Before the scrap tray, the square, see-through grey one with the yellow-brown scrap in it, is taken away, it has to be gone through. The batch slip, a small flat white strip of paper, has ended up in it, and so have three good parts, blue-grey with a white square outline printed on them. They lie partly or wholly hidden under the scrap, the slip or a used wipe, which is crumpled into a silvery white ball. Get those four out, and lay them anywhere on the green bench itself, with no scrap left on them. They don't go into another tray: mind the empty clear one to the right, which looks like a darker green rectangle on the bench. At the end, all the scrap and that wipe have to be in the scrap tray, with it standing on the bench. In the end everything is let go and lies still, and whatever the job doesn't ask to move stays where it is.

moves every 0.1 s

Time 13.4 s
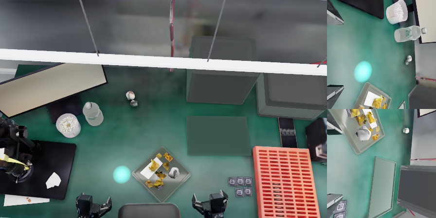C566 R554820299488558580599498516107e568760175 L437824294510561579599500487107e426759172

R488502502492500498460
R477504503483499496460
R469496511480498496460e501549557
R470495513477498496470e488559582
R471495515481496496483e500548587
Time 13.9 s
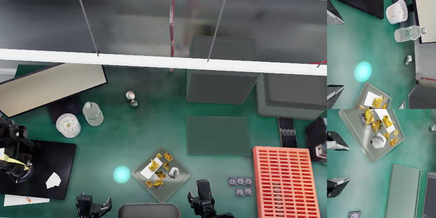C566 R545825297492582556598498518057e567775192 L437824294510561579599500487107e426759172

R479490517486498497492e526531588
R486495513479497493500e529523604
R483498510470496491500e590488640
R478495510461495490500e610455678
R484499506454504488500e606432694
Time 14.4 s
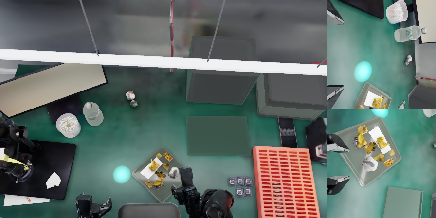C566 R521822304479587545596510527049e579781223 L437824294510561579599500487107e426759172

R504511499445515481500e582421689
R526524496446530476500e559426654
R543533500452543472500e538436615
R546535507465549473500e520453576
R529528508478548480500e504473545
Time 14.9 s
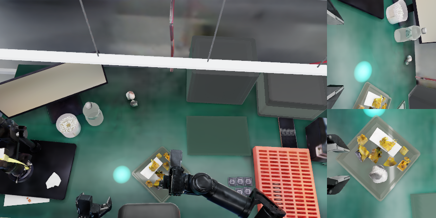C566 R514826304492600506599509487049e593768262 L437824294510561579599500487107e426759172

R507521506488543488500e492490526
R490515503495537495500
R480512502499530499500
R477511501500527500500
R476513501500527500500
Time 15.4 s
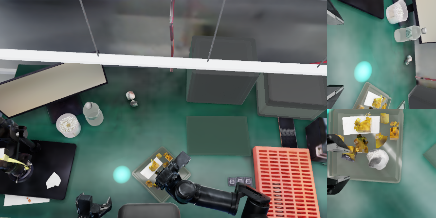C566 R509834307500600500572500430049e585769269 L437824294510561579599500487107e426759172

R474514502500527500500
R477514501500520500500
R481512501500513500500
R490507500499506500500e488500506
R496502498e498496507
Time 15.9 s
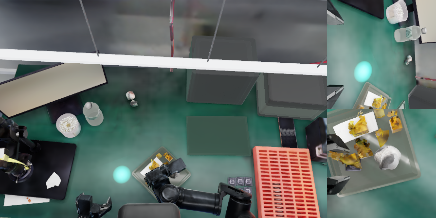C566 R501840307500600499551499414049e573774271 L437824294510561579599500487107e426759172

R500499503
hold
hold
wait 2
R500505503500493500500
R500509506500486500500
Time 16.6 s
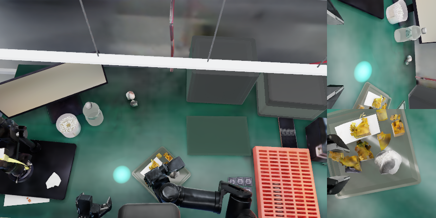C566 R500841308500600499557499418049e574772272 L437824294510561579599500487107e426759172

R503510507501490500500
R503509506501495500500e504490512
R502508502e502490513
R503505505
R502502503
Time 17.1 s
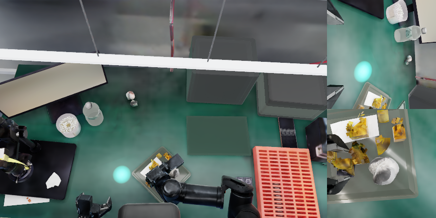C566 R501844310500600500563500422049e575769276 L437824294510561579599500487107e426759172

hold
hold
hold
R500500499500500500460
R500500499500500500460
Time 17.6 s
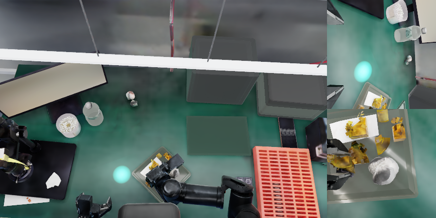C566 R501845310500600500563500423031e575769276 L437824294510561579599500487107e426759172

R500500500500500500463
R500500500500500500476
R500500500500500500476
R500500500500500500476
R502489500500498500490
R504477500500496500490
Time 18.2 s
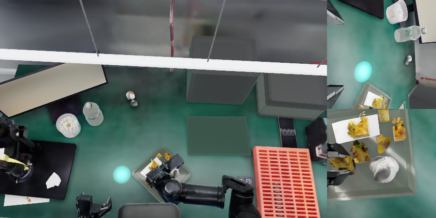C566 R501842309500600499565499424024e577767277 L437824294510561579599500487107e426759172

R509476502501479500490
R513480503501464500490e527466522
R520488506501460499490e525462524
R521492509502459499490
R521499507502459500490
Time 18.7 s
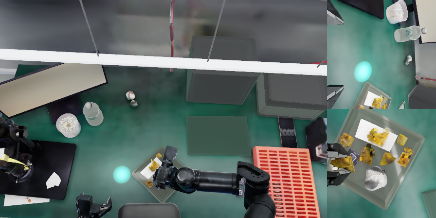C566 R508836308499600499598501480024e586754285 L437824294510561579599500487107e426759172

R521503507502459500490
R519512507501464499490
R516519506501469498490
R509520504501483499490
R503518502501496499490
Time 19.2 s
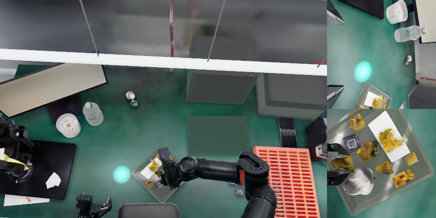C566 R515843309500600500595500530024e585748291 L437824294510561579599500487107e426759172

R501510500
R499504497
hold
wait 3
R499498500499500500527
R500496500499500500527
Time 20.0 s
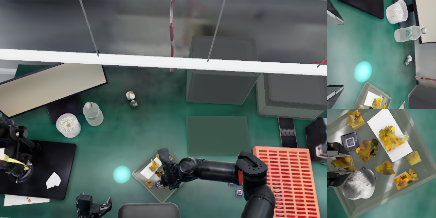C566 R515845309501600499595500530036e584749290 L437824294510561579599500487107e426759172

R498488501500500500522
R496481501501501500506
R491481501501518501500
R489484499500534501500
R488491493499538501500
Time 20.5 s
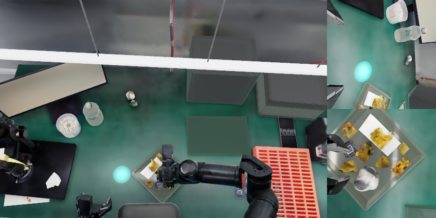C566 R512837310501600501600499504049e587749289 L437824294510561579599500487107e426759172

R486496492499538501500
R485499491499539501500
R484501490498538501500
R482503489498538501500
R482503491499538501500
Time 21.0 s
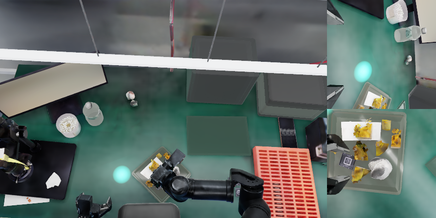C566 R505837309501600501572500431049e582762280 L437824294510561579599500487107e426759172

R483507490499530502500
R486511492499522501500
R493508495499511500500e487503502
R496502497e496496506
R500498502
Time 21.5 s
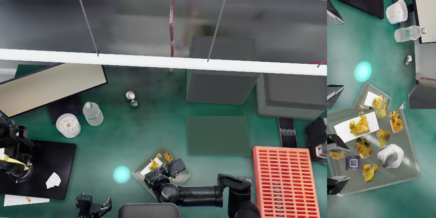C566 R501840307500600500552499415049e574768278 L437824294510561579599500487107e426759172

R500499502
hold
hold
R501508502
R501516504
R501518502
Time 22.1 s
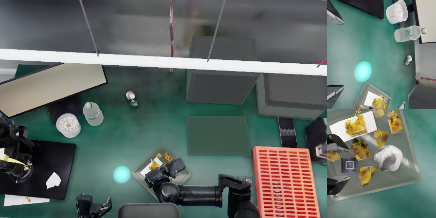C566 R501843308500600500552500415049e574768278 L437824294510561579599500487107e426759172

R500516499e497499503
R500513498e497497505
R501508501
R500504502
R500502500
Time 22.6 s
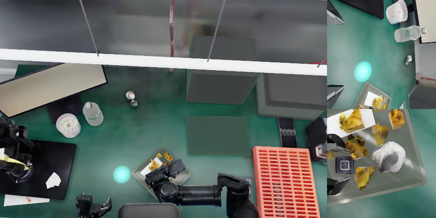C566 R501847308500600500552500415050e573768279 L437824294510561579599500487107e426759172

hold
hold
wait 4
R500501500500500500460
R500499500500500500460
R502501499500500500460
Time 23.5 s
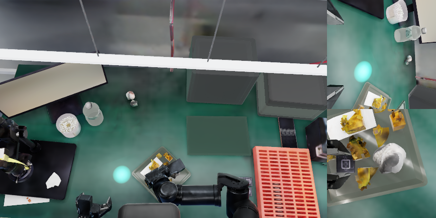C566 R500847308500600500552500415035e573767279 L437824294510561579599500487107e426759172

R502502499500500500465
R503491499500500499465
R503480498500500499465
R507473497e513484512
R514474493e519481512
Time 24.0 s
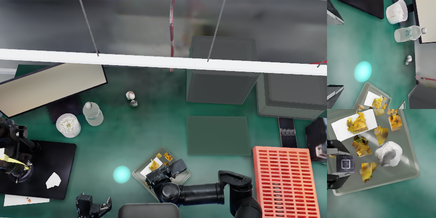C566 R503840306500600500552500415035e577764281 L437824294510561579599500487107e426759172

R529483487
R539492480
R548498473
R550500470
R545506473
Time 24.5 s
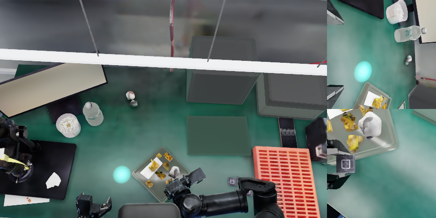C566 R520836296500600501553501415035e594758276 L437824294510561579599500487107e426759172

R537510477
R525519483
R516526488
R508525493
R504521496
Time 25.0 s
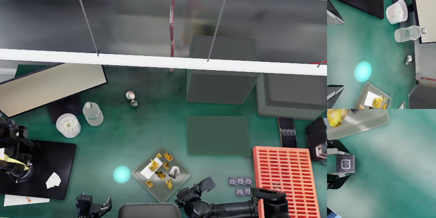C566 R532845289500600501552500415035e602757267 L437824294510561579599500487107e426759172

R500511498
R499504499
R499500500
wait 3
R500500499499500500535
R500500499499500500535
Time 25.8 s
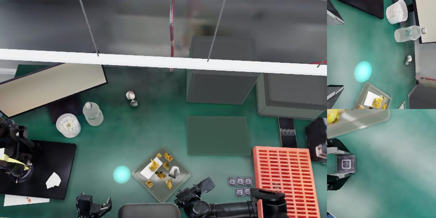C566 R531847289500600500552500415048e602758267 L437824294510561579599500487107e426759172

R500485500500500500531
R500471500500500500512
R498463507
R497463512
R491473528
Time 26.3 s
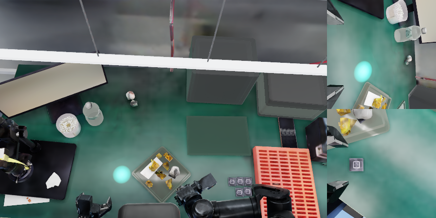C566 R531834291501600498553498415069e603754270 L437824294510561579599500487107e426759172

R485484540
R480492554
R477496562
R479498558
R482498549
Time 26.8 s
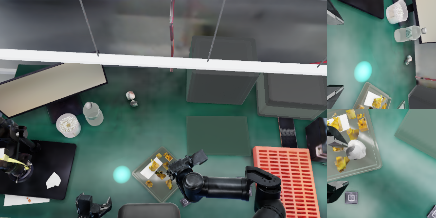C566 R522832316500600499553499415069e594753281 L437824294510561579599500487107e426759172

R488504532
R492508521
R496506509
R499501503e498496504
Re500495504
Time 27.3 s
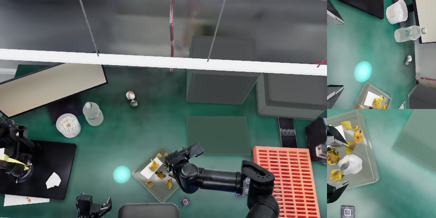C566 R520834323500600499552499415069e589753284 L437824294510561579599500487107e426759172

hold
hold
hold
hold
R502507500
R503513500
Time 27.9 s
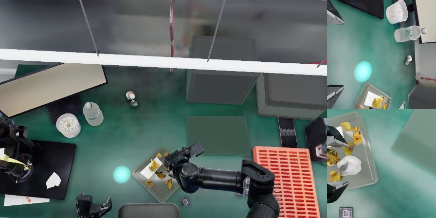C566 R520835324500600500552500415069e589753285 L437824294510561579599500487107e426759172

R504516498
R501515497
R500512497
R499509497
R500505498
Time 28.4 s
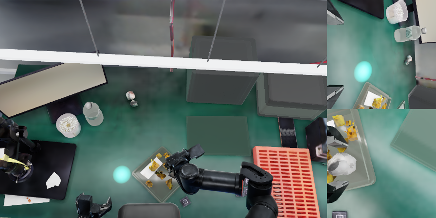C566 R521840323500600500552500415069e588755284 L437824294510561579599500487107e426759172

R499503498
R499502499
hold
hold
hold
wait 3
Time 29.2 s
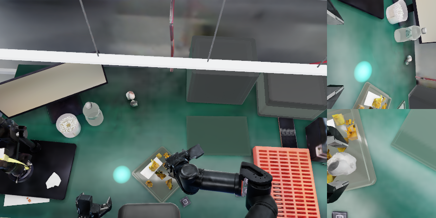C566 R521841323500600500552500415069e588755284 L437824294510561579599500487107e426759172

R500500500500500500460
R500500500500500500460
R500500500500500500460
R500500500500500500460
R500500500500500500460
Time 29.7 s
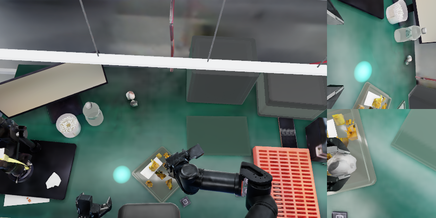C566 R521841323500600500552500415041e588755284 L437824294510561579599500487107e426759172

R500500500500500500460
R499489498
R498478497
R491475494
R486477490
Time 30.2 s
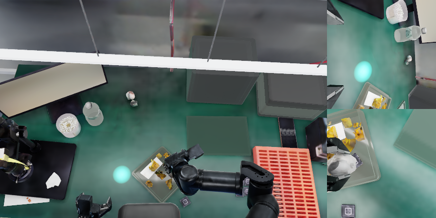C566 R519834320501600499552499415041e588754285 L437824294510561579599500487107e426759172

R475486477
R468494469
R467502466
R471506470e475506507
R480515479e480506504
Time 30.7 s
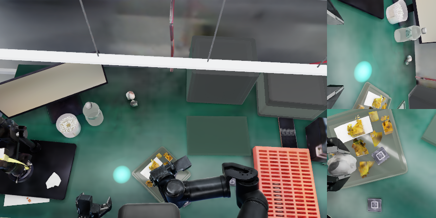C566 R506833308500600499551499414041e580757287 L437824294510561579599500487107e426759172

R486520488
R495522494
R498520496
R500510499
R500503499
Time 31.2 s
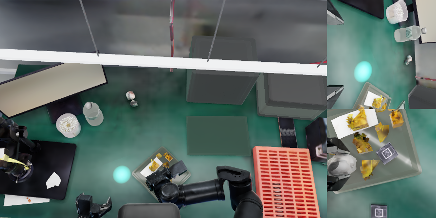C566 R502842305500600500552500415041e575761285 L437824294510561579599500487107e426759172

hold
hold
R500500500500501500522
R500500500500501500522
R500499501500500500519
R500499501500500500505
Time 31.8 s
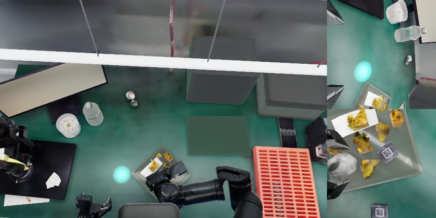C566 R502842305500600500552500415061e575761285 L437824294510561579599500487107e426759172

hold
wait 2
R501489501
R501478501
R504474507501495501500
R509475511501491501500
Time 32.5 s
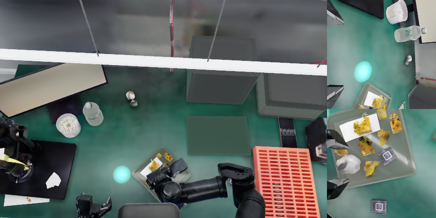C566 R502835305500600499554499416061e577758287 L437824294510561579599500487107e426759172

R520483521501483500500
R526490528501475500500e530465510
R531498532502475499500e527466508
R530502532502476499500
R524512524501480499500
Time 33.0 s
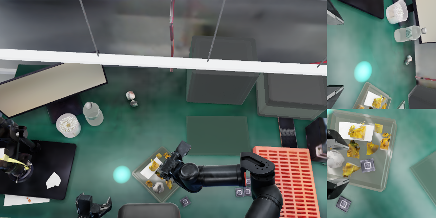C566 R514832316499600499586500448061e589744291 L437824294510561579599500487107e426759172

R518519518501484499500
R510519509500490499500
R505516504500495499500
R500509501
R500504499
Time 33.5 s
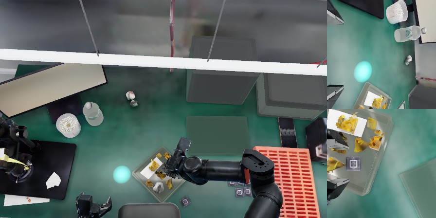C566 R518839320500600500591500460061e589743292 L437824294510561579599500487107e426759172

R499502498
R500501498
R500501499
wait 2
R501503500500500500484
R501505502500500500484
R501505502500500500488
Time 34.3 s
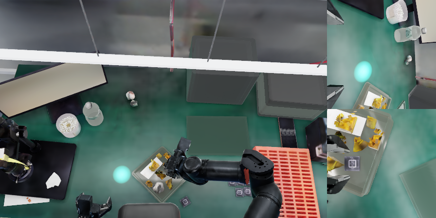C566 R519840320500600500592500460048e589743291 L437824294510561579599500487107e426759172

R500505502
R500506502
R501506502
R501506500
R500506500
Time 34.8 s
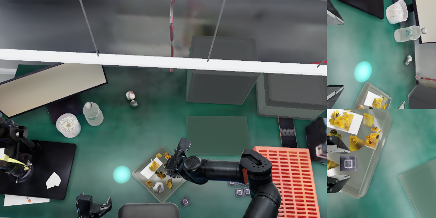C566 R519842321500600500592500460045e588744292 L437824294510561579599500487107e426759172

R499505499
R499506500
R500507500
R500506500
R500505499
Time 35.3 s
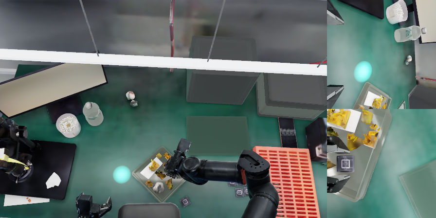C566 R519845321500600500592500460045e586745292 L437824294510561579599500487107e426759172

R500506499
R500506499
R500503500
hold
hold
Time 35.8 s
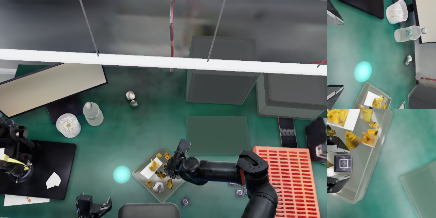C566 R519847321500600500592500460045e586746291 L437824294510561579599500487107e426759172

hold
R499500500500500500460
R499500500500500500460
R501500499500500500465
R501500499500500500466
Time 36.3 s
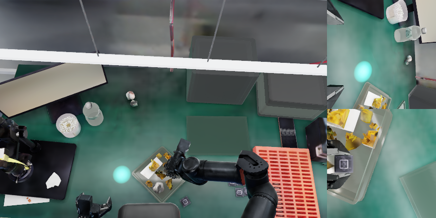C566 R519847321500600500592500460035e586746291 L437824294510561579599500487107e426759172

R501500499500500500466
R501489500
R502477500
R510471504500498500490
R517472507501497500490
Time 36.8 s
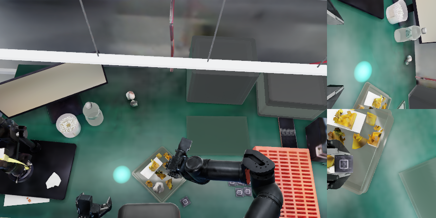C566 R520841320500600499592499462035e589743291 L437824294510561579599500487107e426759172

R533482511501494500490
R544491511501491501490
R555496514501490500490e530488483
R557497513501489499490e526490483
R548502512501492500490
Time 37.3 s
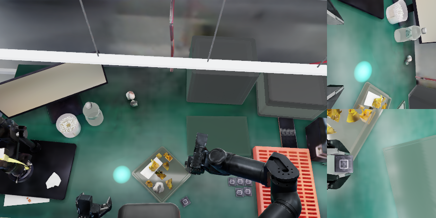C566 R544837324500600500598500480035e602735285 L437824294510561579599500487107e426759172

R540506510500495499490
R527515507500497499490
R518523506501498500490
R507523501
R502519499
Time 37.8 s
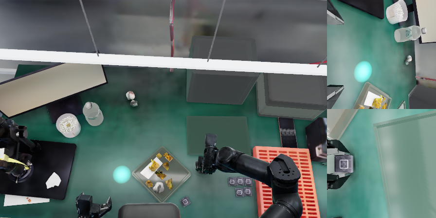C566 R555845326500600500599500485035e603736284 L437824294510561579599500487107e426759172

R499510499
R500503500
hold
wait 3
R499499501500500500523
R499499501500500500523
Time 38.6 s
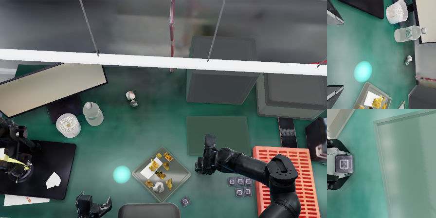C566 R554847326500600500599500485044e602737284 L437824294510561579599500487107e426759172

R498486501500500500520
R497474500500500500506
R484471503501495500500
R473476503501491500500
R450486503502481501500
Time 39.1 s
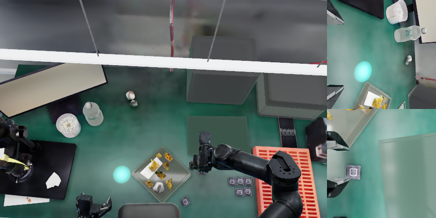C566 R547837326501600501600499495057e600734287 L437824294510561579599500487107e426759172

R437494503502473502500
R428498502502466502500e449511528
R429499504503463501500e442510526
R428500501502466502500
R431499501502469501500
